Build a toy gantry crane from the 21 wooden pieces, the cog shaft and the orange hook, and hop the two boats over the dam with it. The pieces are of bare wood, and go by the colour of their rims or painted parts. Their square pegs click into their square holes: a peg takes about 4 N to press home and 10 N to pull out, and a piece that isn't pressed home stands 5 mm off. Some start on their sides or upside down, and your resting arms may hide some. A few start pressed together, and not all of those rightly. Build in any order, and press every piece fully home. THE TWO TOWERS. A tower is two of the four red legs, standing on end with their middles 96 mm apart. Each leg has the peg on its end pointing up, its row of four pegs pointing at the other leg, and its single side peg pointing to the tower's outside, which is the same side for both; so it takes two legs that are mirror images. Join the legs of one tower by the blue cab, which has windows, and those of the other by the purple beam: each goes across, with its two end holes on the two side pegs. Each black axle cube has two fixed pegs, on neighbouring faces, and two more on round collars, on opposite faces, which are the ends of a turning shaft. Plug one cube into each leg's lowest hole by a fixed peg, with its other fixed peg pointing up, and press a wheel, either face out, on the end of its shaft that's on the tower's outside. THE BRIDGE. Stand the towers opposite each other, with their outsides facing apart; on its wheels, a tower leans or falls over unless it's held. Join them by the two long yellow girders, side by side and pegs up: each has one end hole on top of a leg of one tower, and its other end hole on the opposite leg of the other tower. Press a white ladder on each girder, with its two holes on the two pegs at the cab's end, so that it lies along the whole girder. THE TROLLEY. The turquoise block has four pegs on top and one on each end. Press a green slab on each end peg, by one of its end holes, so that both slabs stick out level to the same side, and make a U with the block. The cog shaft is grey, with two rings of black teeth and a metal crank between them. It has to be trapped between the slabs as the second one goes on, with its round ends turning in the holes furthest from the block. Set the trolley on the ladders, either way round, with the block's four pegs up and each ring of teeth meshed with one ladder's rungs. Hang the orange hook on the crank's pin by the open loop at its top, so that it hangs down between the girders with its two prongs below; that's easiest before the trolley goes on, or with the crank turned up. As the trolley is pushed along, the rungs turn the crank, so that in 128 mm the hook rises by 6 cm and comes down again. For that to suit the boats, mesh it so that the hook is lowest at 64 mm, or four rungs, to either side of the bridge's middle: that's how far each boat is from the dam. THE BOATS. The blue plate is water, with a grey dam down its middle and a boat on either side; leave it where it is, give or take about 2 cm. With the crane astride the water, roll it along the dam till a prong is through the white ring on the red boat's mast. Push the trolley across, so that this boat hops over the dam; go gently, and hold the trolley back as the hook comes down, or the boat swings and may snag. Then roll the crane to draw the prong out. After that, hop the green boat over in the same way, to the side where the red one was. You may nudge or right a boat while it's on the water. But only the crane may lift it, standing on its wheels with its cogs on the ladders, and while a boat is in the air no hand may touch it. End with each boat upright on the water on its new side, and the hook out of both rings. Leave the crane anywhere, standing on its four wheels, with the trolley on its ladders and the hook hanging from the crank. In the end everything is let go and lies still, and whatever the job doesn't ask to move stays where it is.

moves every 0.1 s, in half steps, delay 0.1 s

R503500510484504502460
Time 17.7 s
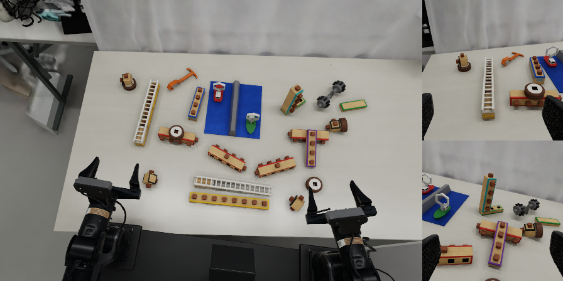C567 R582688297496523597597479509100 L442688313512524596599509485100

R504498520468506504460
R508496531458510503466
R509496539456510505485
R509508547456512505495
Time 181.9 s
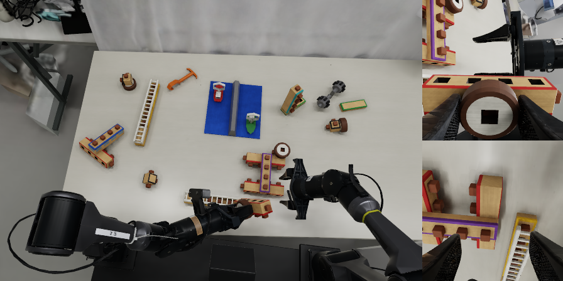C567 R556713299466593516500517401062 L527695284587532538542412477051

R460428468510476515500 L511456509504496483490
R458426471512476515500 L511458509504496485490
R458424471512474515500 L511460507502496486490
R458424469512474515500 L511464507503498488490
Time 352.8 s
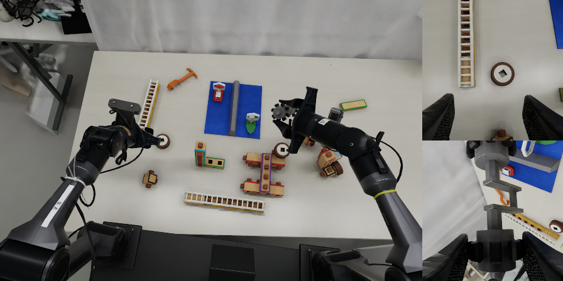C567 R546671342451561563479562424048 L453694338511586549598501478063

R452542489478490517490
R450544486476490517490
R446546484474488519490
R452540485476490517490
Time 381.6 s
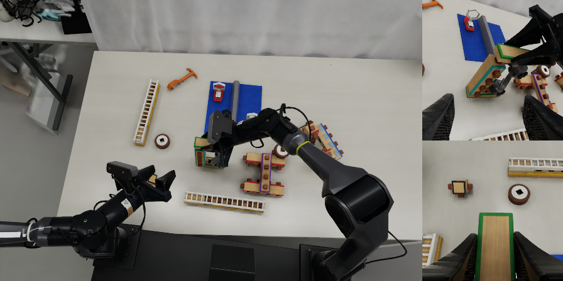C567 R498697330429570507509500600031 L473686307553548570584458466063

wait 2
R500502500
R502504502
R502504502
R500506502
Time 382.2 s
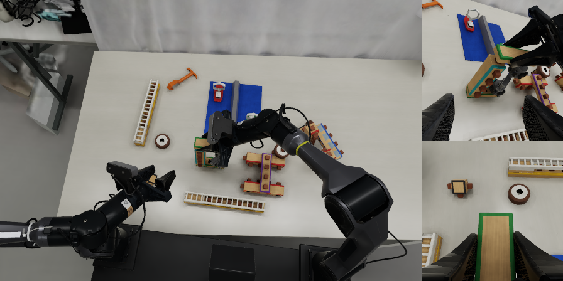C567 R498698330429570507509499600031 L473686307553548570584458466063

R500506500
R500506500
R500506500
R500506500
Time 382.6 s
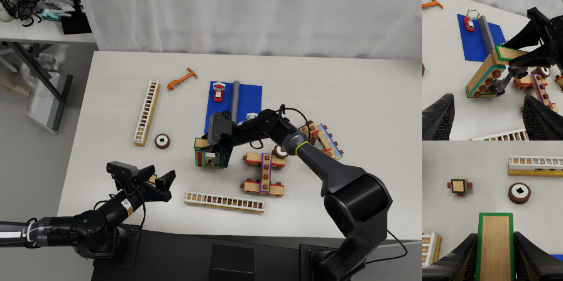C567 R498698330429570507509499600031 L473686307553548570584458466063

R502508500
R502512502
R502512500
R502512500
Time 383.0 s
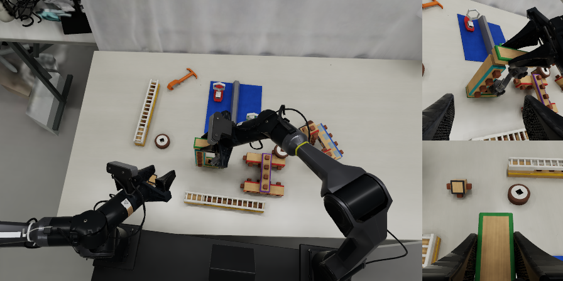C567 R498698331428569507509499600031 L473686307553548570584458466063

R504512500
R504512500
R504512500
R504512498
R504510498
R502510498
R502510498
R502510498
R504508500
R504508500
R502508498
R502508498
R502506498
R502506500
R502506498
R502506498
R502506500
R502504500
R500504498
R500504498
R502504498
R502504500
R502504500
R502498498
R504492498
R504486498
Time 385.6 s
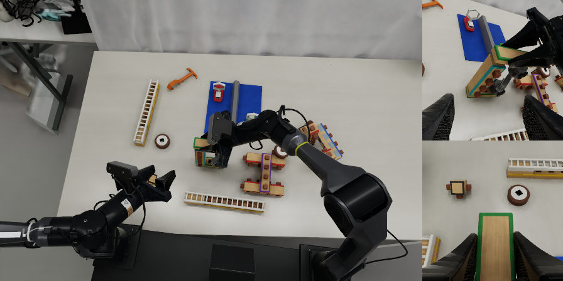C567 R498698331428569507509499600031 L473686307553548570584458466063

R506480497
R504482500
R504482500
R502484500
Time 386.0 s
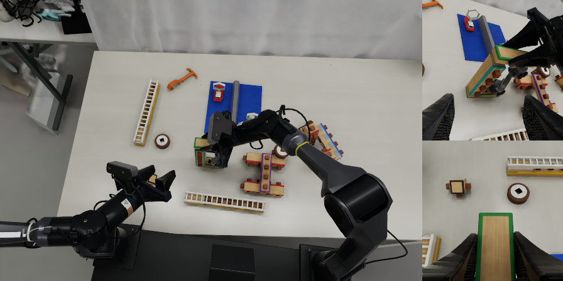C567 R498699331429570507510500600031 L473686307553548570584458466063

R502486500
R496478500
R496480500
R496482500
R498486500
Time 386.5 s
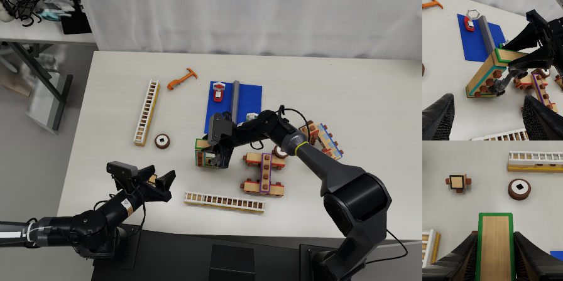C567 R499700330430571507509500600031 L473686307553548570584458466063

R498488500
R498488500
R498492500
R498496500
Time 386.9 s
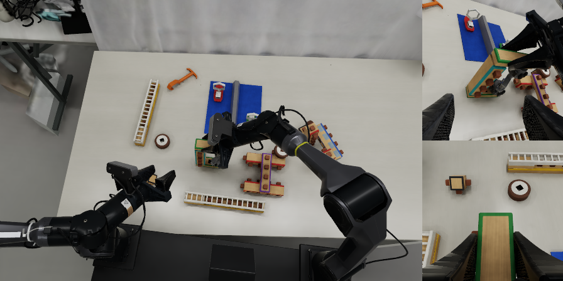C567 R499700330429570507510499600031 L473686307553548570584458466063

R498494500
R500492500
R500490500
R500490500
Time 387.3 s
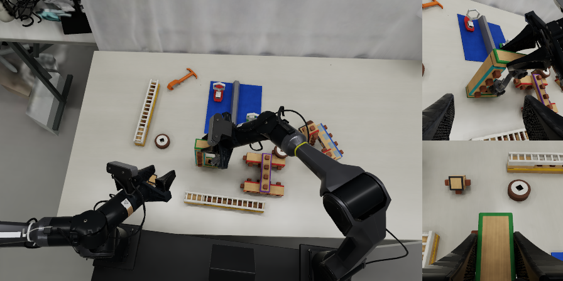C567 R499701331429570507509499600031 L473686307553548570584458466063

R500490500
R500490500
R500490500
R500490500
R500492500
R500492500
R500492500
R500492500
R500494500
R500494500
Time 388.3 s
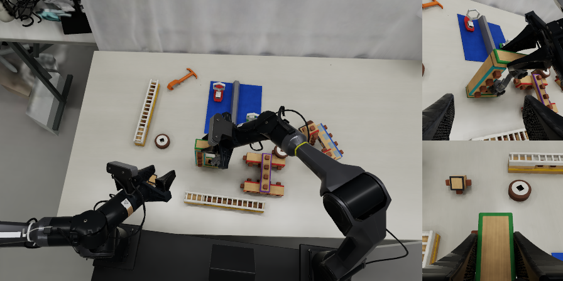C567 R499700330429570507509500600031 L473686307553548570584458466063

R500494502
R500496502
R498496500
hold
R498504500
R498510500
R500514500500500496490
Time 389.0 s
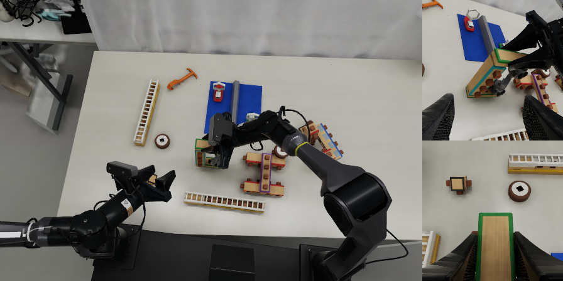C567 R499700330428570507509499600031 L473686307553548570584458466063

R502520498
R502524498495502494490
R504528496495500494490
R503532494493500495490
R503536494493500493490
R503534494493500493490
R503534494493502493490
R503532494493500495490
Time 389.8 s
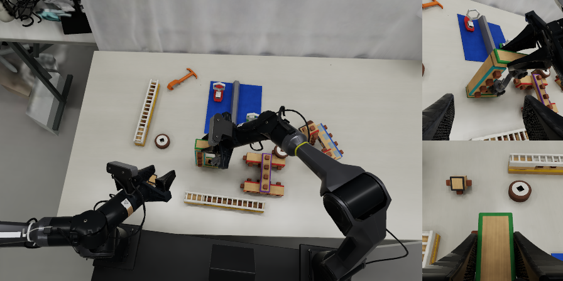C567 R499701330429570507509500600031 L473686307553548570584458466063

R503530494495500494490
R503530494495500494490
R503530494495500494490
R503528494495500494490
R503524494495500494490
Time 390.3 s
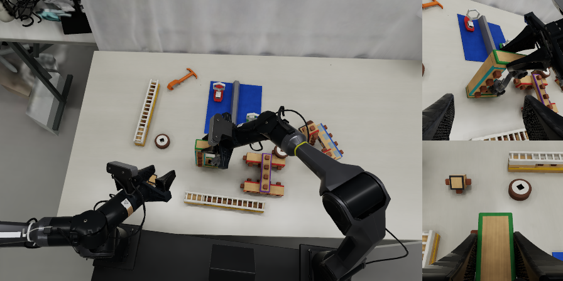C567 R499701330429570507509500600031 L473686307553548570584458466063

R503524494495500494490
R503524494495500494490
R503524494495500494490
R503524494495500494490
R504524496495500494490
R506524495495500494490
R506524495495500494490
R503524494495500494490
R503524494495500494490
R498506498500500498490
R494490501502500502490
R496492500
R496494502
R496496500500500502521
R496494500500500502521
R494494501500500502517
R492482503
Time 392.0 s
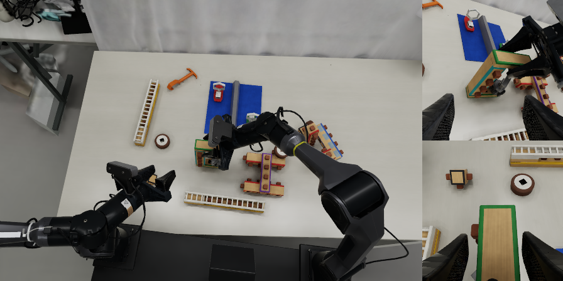C567 R499704330430572505509501600049 L473686307553548570584458466063

R491476505505502506500
R493478505504502504500
R493480505
R495482507
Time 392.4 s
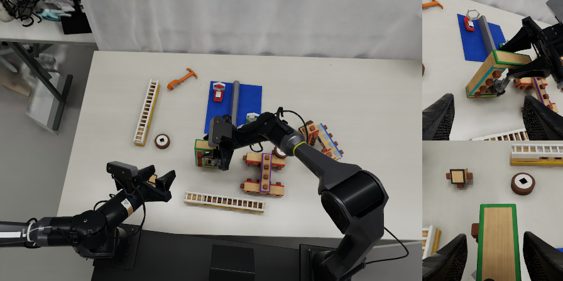C567 R499703330430571505509501600051 L473686307553548570584458466063

R497488506
R498494504
R498496504
R500498502
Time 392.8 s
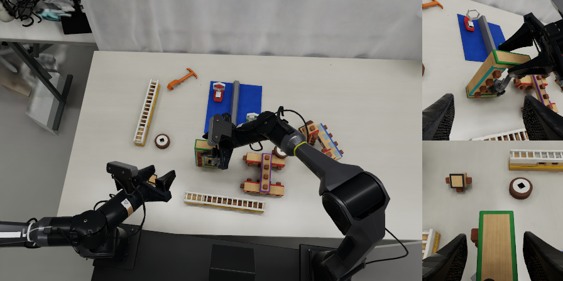C567 R499701330429571506509500600051 L473686307553548570584458466063

hold
hold
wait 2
R512490499 L472486505498492502500
R526476497 L447472510494484503500
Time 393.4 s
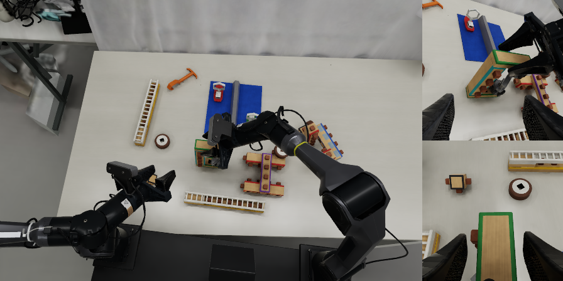C567 R499701330429570507509500600051 L473686307552548571584458466063

R528474497 L443466511494484503500
R536476496 L437464497492488501500
R538478494 L430462484490492499500
R535480492498498498500 L435464479490492499500
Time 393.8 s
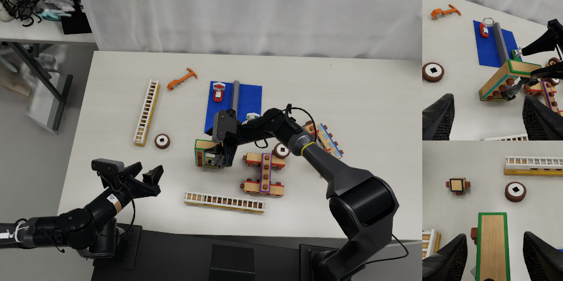C567 R502695331429570508510498599051 L462680308545552573588459476063

R539476489 L448456464496502498500
R545472489 L464442452504512496500
R539480489 L479448456505514493500
R533468492502498496500 L478446446509516495500
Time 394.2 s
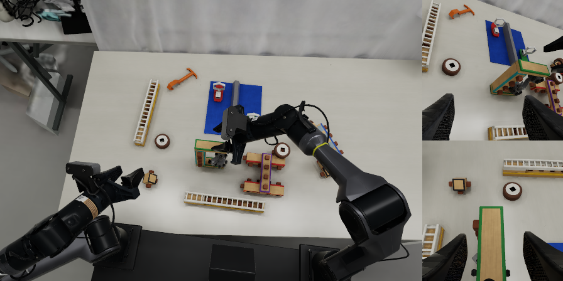C567 R507689331428569509510497599051 L454675303544554572588459477063

R529454493507498493500 L476442432513520492500
R514434498519498490500 L484452445513518494500
R500422502527498489500 L496472466509512495500
R491428505527500491500 L500488486504504496500
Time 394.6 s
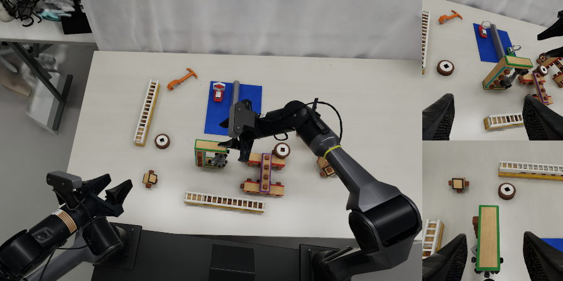C567 R510678331431571515509488599051 L451668294551549570585460467063

R484428500527500493500 L501490492
R484426502528502495500 L501488494
R485420506530504497500 L501488494504502496500
R491446505522504498500 L502490496
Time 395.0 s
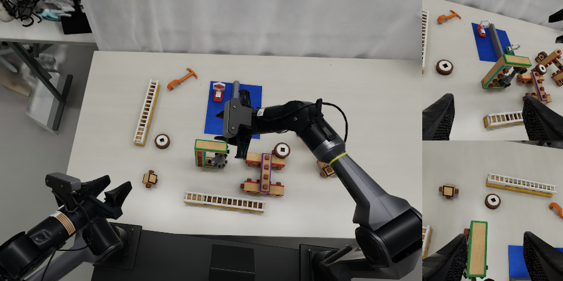C567 R507665330433569526508472596051 L450667294551549571585459467063

R493444505520506500500 L502494498
R492436503522506501500 L502496500
R490420501527506503500 L502496500
R492440501520504502500 L502496500
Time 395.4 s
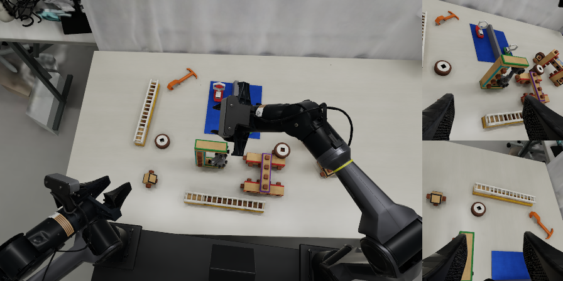C567 R505655330433565535510461591051 L451667293552548571585459466063

R492442497524504499500 L502496500
R491438491532506494500
R495482493528504481500
R501530494519500472500
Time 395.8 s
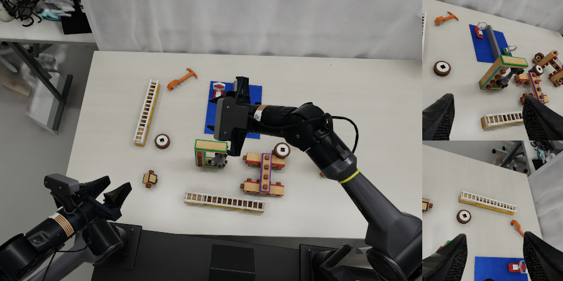C567 R503646327435561545509447585051 L451666293552548571584458466063

R504552500511498473500
R508574501506498467500
R508586499506496463500
R508576501507496469500
